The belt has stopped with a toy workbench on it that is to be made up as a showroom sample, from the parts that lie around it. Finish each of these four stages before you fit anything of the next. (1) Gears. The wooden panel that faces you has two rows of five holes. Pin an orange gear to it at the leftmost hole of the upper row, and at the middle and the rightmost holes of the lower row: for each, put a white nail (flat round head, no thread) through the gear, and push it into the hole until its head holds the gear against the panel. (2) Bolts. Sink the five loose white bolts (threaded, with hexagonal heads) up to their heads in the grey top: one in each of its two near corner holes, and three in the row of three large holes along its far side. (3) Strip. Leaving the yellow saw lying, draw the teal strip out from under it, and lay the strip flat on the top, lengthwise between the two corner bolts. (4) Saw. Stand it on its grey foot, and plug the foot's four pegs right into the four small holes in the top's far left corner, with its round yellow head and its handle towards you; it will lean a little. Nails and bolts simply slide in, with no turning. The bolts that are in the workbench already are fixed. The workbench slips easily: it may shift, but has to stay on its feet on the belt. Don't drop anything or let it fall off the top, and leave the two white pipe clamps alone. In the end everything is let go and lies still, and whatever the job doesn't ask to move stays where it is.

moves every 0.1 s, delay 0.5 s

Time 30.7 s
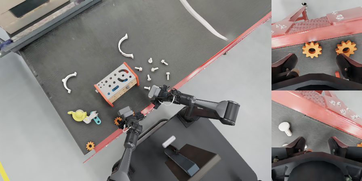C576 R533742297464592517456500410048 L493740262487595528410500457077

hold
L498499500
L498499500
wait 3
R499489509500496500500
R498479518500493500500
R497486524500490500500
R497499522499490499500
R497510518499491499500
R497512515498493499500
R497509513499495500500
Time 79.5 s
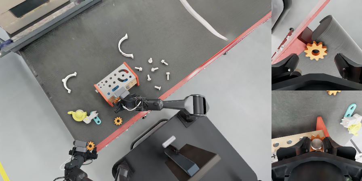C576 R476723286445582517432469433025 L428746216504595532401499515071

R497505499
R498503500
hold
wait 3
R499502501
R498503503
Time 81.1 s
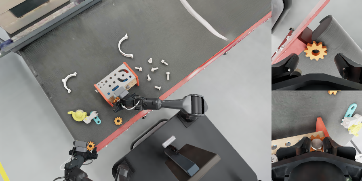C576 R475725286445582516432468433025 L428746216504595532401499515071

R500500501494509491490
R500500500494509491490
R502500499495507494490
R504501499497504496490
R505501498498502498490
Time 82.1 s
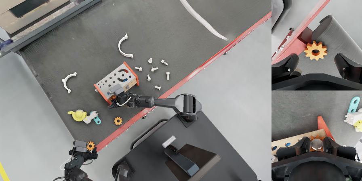C576 R471725289455588516422470444025 L428746216504595532401499515071

R505501499
R505501499
R505501499
R504501499
R504501499
R504501499
R504501499
R504501499
R504501499
R503501499
R502501499
R502502499
R502501499
R502501499
R502501499
R502502499
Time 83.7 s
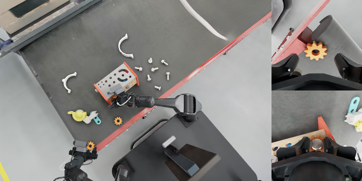C576 R472725288455588515422470446025 L428746216504595532401499515071

R502502499
R501501500
R501502500
R501502500
R500501501
R499501502
R498501503
R496501504501501499490
R496502504501501499514
R496502504501501500512
R497502504501500500510
R496500504
R496500504
R495500504
R500498498
R504497492
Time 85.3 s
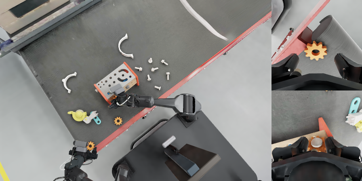C576 R473725288457589515420471447036 L428746216504595532401499515071

R504497492
R504494491502499502500
R504493492502499503500
R504493493502499503500
R503494493502499503500
R498494498508497501472
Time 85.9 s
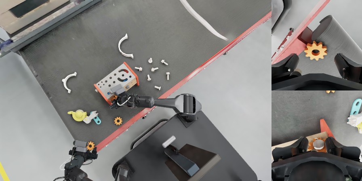C576 R474726287459590515419472448036 L428746216504595532401499515071

R495495503514496500472
R492496507513496500484
R491497509509497500500
R490500508506498500500
R492501507504498500500
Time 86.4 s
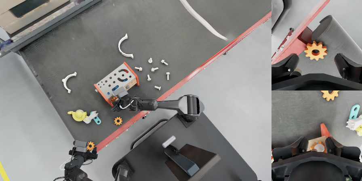C576 R477725284459590516419472448030 L428746216504595532401499515071

R494501507504498500500
R495500506503498500500
R495499506503499501500
R495499506503499501500
R495500505503499501500
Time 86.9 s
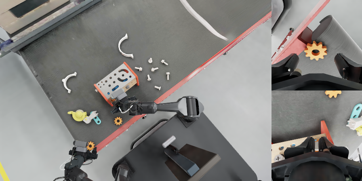C576 R476724284459588523421478443007 L428746216504595532401499515071

R495500505503499501500
R495500505503499501500
R495500505503499501500
R495500505503499501500
R495499504
R495499502
R496498501
R497498501
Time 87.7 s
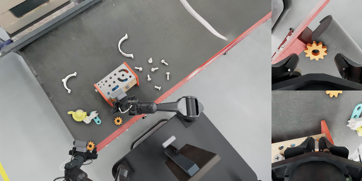C576 R476724284459588523421479442007 L428746216504595532401499515071

R498498501
R498498501
R498498500
R498498501
R498498500
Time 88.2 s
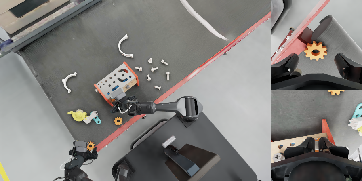C576 R475724285459588525421480442007 L428746216504595532401499515071

R498498500
R498498501
R498498501
R498498501
R495499503
R493500506
R492500508
R492500508
R494500506
R494500505
R494500505
R494500504
R495499502
R497499502
R497499501
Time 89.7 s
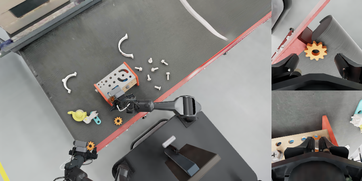C576 R473725289459588526421481442007 L428746216504595532401499515071

R498499501
R498499501
R498499501
R498499501
R498498501
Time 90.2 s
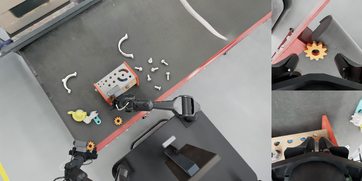C576 R472725289459588526421480441007 L428746216504595532401499515071

R499498501
R499498501
R499498501
R499498501
R499498501
R501497498
R503496495
R510495488
R517495480500499500500
R525496482501492497506
R530498486501485495506
R536500498502480493510
R540502507502479492507
R531502508502484494500
R531502510501486495508
R533503513500487496507
R538504516500486495500
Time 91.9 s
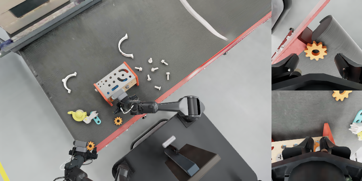C576 R480725285461589522426484434013 L428746216504595532401499515071

R526504510500490497500
R526505509500491497507
R529507511499492498507
R536508515499491497500
R526507510498493498500
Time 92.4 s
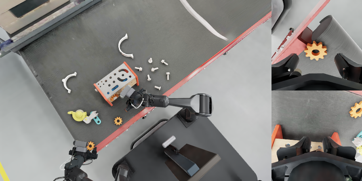C576 R494725291463592517441491419025 L428746216504595532401499515071

R525509508498494498507
R529511509498494499507
R535513512498494499500
R525511507498495499500
R524513506498496499507
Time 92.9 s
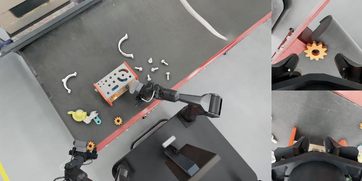C576 R507725299465592514451495413031 L428746216504595532401499515071

R527516507498497500507
R534519509498497500500
R524516505497498500500
R523518503497499500500
R526521503497500501500
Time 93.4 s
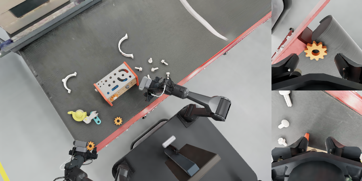C576 R520726305465593513458497409039 L428746216504595532401499515071

R530524504
R522521501497500501500
R517519499497500501500
R514518498496501501500
R513518497496502501500
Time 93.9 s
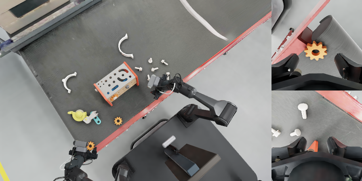C576 R533730310464592515461500408044 L428746216504595532401499515071

R510517496495502501500
R508516495495502501500
R505514495494502501500
R504514494494502501500
R503513494494502501500
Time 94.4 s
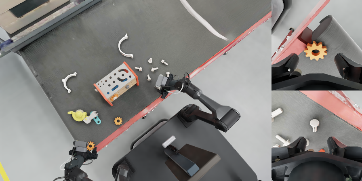C576 R544736313464592517462503408044 L428746216504595532401499515071

R503513494494502501500
R503513494494502501500
R500512494494502502500
R498510493494502502500
R496509493494502502500
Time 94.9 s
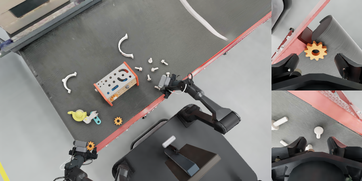C576 R548739314464592519461504408044 L428746216504595532401499515071

R495508492493502501500
R495509492493502501500
R495509492493502501500
R496509492493502501500
R496508492493502501500
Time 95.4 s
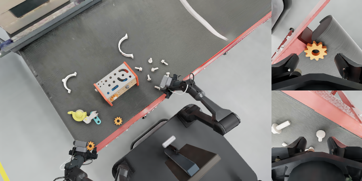C576 R551740315464591520461505408044 L428746216504595532401499515071

R495509492493502501500
R495509492493502501500
R495509492493502501500
R496508492493502501500
R496508492493502501500
R496508493494502501500
R496508493494502501500
R497508493494502501500
R497508493494501501500
R497508494494501501500
R496507494494501501500
R497507494494501500500
R497508494494501500500
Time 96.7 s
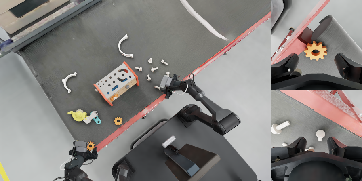C576 R550740315464591520460504408044 L428746216504595532401499515071

R497508494494501500500
R497507494494501500500
R497507494494501500500
R497508494494501500500
R497508494494501500500
R497508493495501500500
R496509493495501500500
R497509493494501500500
R497509494495501500500
R498509494495501500500
R498509494494501500500
R498508494494501500500
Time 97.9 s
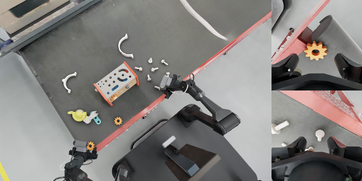C576 R550740314463591520460504408044 L428746216504595532401499515071

R497508494494501500500
R497508493494501500500
R497508493494501500500
R497508494494501500500
R497508494494501500500
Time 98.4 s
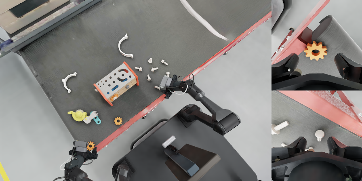C576 R550740314463591520460504408044 L428746216504595532401499515071

R497508494494501500500
R497508494494501500500
R497508494495501500500
R497508494494501500500
R497507494494501500500
R498507494495501500500
R498507494494501500500
R498507494494501500500
R497507494495501500500
R497507494494501500500
R498506494494501500500
R498506495495501500500
R497507494494501500500
R497507494494501500500
R497506494494501500500
R497506494494501500500
R497506494494500500500
R497506494495500500500
R497506494494501500500
R497507494494501500500
R497507494494501500500
R497506494494501500500
R497506494494501500500
R497507494494500500500
R497507494495500500500
R497508493494501500500
R497508493494501500500
R497508493494501500500
R497508493494501500500
R497508494495501500500
R497508494495501500500
R497508494494501500500
R498508494494501500500
R498508494495501500500
R498508493494501500500
R497508493494501500500
R497508494494501500500
R497508493494501500500
R498508493494501500500
R498508494494501500500
R498508494494501500500
R497507494494501500500
R497507494494501500500
R498507494494501500500
R498507494494501500500
R498507494494501500500
R498506494494501500500
R498506494494501500500
R498506495495501500500
R498505496496501500500
R498505496496501500500
R498505496496501500500
R498505496496500500500
R498505496496500500500
R498504496496500500500
R498503496497500500500
R499503497
R499503497
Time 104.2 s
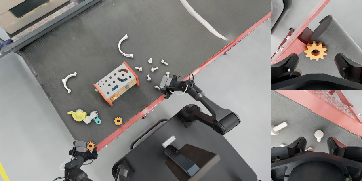C576 R550741314464591519460503409044 L428746216504595532401499515071

R499503497
R499503497
R499503497
R499502497
R499501497
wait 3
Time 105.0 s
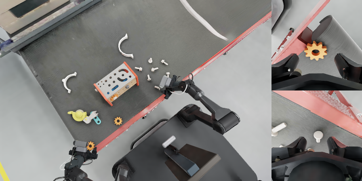C576 R550742313464592517459501409044 L428746216504595532401499515071

R496508500 L501508503
R494515502 L502515505
R494515503 L502516505
R494514504 L501513506
R494512504 L500510506
R495512503 L501508506
R496511503501501500500 L501507505
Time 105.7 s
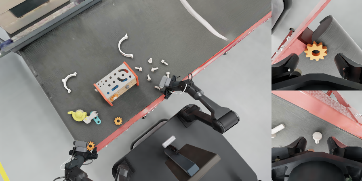C576 R549743313464592515459499409044 L428747216505595531401500515071

R497507502 L501505504
R498506502 L500502503
R498507502 L500501503
R497508502 L501500502
R498507501 L501500502
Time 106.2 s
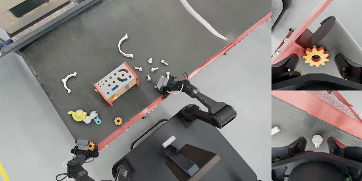C576 R547748314464592515459498409044 L428752217504595531401500514071

R499504501 L501500502
L500500502
L500500502
L501500502
hold
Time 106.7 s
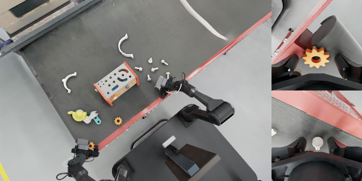C576 R546751315464592515458498409044 L428753217504595531401500514071

hold
hold
hold
hold
hold
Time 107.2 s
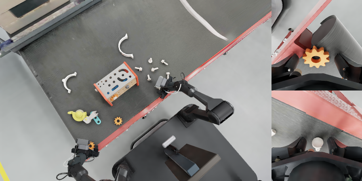C576 R545752315464592515458498409044 L428753218504595531401500514071

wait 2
R500499500501499500460 L500500500500500500460
R500499500501500500460 L500500500500500500460
R500499500500500500470 L499500500500500500460
R500499500500500500475 L499500500500500500460
R500499500500500500475 L500500500500500500460
R500499500500500500475 L500500500500500500460
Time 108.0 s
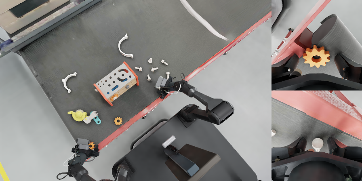C576 R545752315464592515458499409037 L429753218504595532401500515065

R505487499
R509476498501500500490
R509469508507501499490
R507469519513502499490
R502469530519503500490
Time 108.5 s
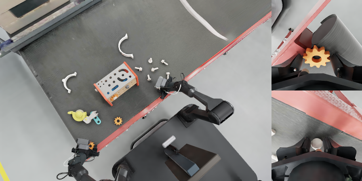C576 R545752315464592516458499409025 L429753218504595532401499515055

R497468535522503501490
R495475529517502501490
R491471529518502504490
R488467531521501505490
R488470527518501506490
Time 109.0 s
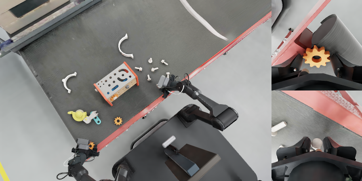C576 R548744317465591523459507409025 L429753218504595532401499515055

R483464527520499508490 L499487498
R478458527522497510490 L499475496501499499490
R473454525524495512490 L502469509504496497490
R470452522523494513490 L504469523506492496490
R473457516520494512490 L504475527506491495490
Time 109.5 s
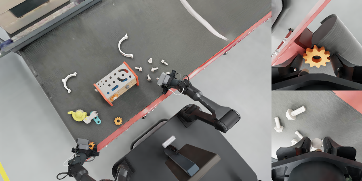C576 R547737326465584542458526413025 L429753218504595532401499515055

R472459511517493512490 L507477534508490494490
R471459507516492513490 L509476537509489493490
R469458505516491513490 L511475541510489492490
R475463504513493512490 L508479531507491494490
R474464500512491512490 L510478530507492494490
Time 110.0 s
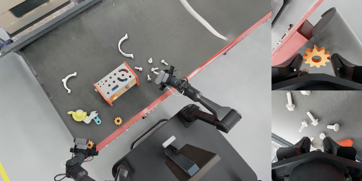C576 R540727333457569558459541419025 L429746221505594535401501511055

R471465496512489512490 L513476532508492493490
R467462493513487513490 L516472537510491491490
R473467495511490511490 L512476529508492493490
R474469492509489511490 L513474529508493492490
R472470488508487511490 L516472531509493491490
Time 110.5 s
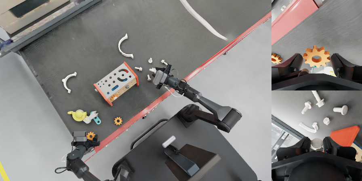C576 R532719335446557562461548422025 L432740235508590544400510498055

R468469484508485513490 L520468535510492489490
R474473486506487511490 L516474527508493492490
R474477482505486510490 L518472526508494491490
R474480478503485509490 L521470528508494490490
R471481474502483510490 L524466532509494488490
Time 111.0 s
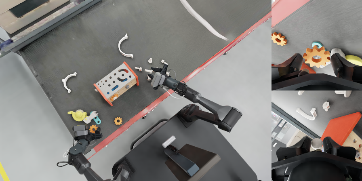C576 R524713332435547560466552422025 L438734246512585551403520490055

R477484479502486508490 L519471525508495490490
R479486477501486507490 L521471524507495490490
R480489474500485507490 L525469525507495488490
R478490469498483507490 L530465528508495486490
R482491475498487506490 L522470522508496489490
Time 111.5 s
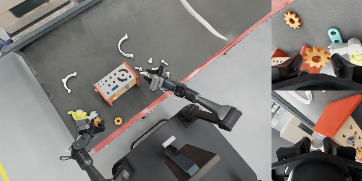C576 R516708326422537551473554420025 L446727257518579558407533484055

R484493474497487505490 L524469520507496488490
R485494471497486505490 L528467521507496487490
R485496467496484504490 L533464524507496484490
R486498463495482503490 L536463524507496483490
R488500462493482502490 L537463523506497482490
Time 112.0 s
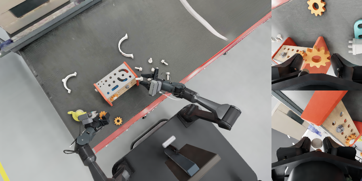C576 R509706317413532536486554417025 L455720266526573563415548480055

R490501463493483502490 L536465520505497482490
R492504465492484501490 L537466519504497481490
R494506467492485501490 L538468518503497480490
R496506471493487500490 L535470517503497482490
R497509480494492501490 L531475516503497483490
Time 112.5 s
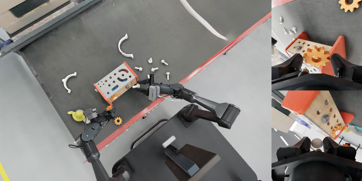C576 R504707306407532518501551414025 L467713273536565567426563478055

R497510489495496502490 L527478514502498485490
R497510495496498502490 L522481513502498487490
R496506497497499503490 L518482511502498489490
R496499498497500504490 L511486509503498492490
R496495498496500504490 L506490507504498494490
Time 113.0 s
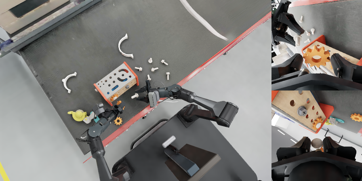C576 R502712293406535496521546414025 L482706279548556567443578475055

R496492499496500504490 L503493506504498496490
R496491498496500504490 L503496504504498497490
R496490498496500504490 L503497503503499497490
R497490499496500504490 L503497503503499497490
R497491499496500504490 L503495503503499498490
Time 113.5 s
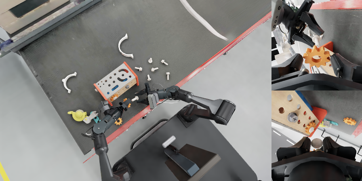C576 R503718291407537493524545414025 L490705282554551567454584473055

R497491499496500504490 L502492503504499498490
R496491498496500504490 L502490503504500498490
R496491498497500504490 L502489503504500498490
R496491498497500504490 L502488502504500498490
R497491499497500504490 L502488502503500498490
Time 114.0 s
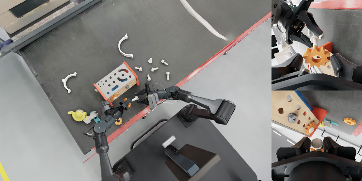C576 R503718291407537493524545414025 L490708283554550567456585472055

R497491499496500504490 L502488502503500498490
R497492499496500504490 L502488502503500498490
R497491498496500504490 L502488502503500498490
R497491498496500504490 L502487502503499498490
R497491498496500504490 L502487502503499498490
